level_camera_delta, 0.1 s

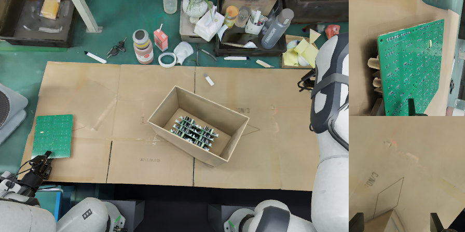R 459 715 271, -7 100 -6, 54 -1 -84, 77. L -575 1046 120, 16 50 85, -3 -86 51, 32. Camera 1073, 0 96 29, 100 0 0

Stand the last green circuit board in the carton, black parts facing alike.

R501496500502499500501 L500500500500500500499
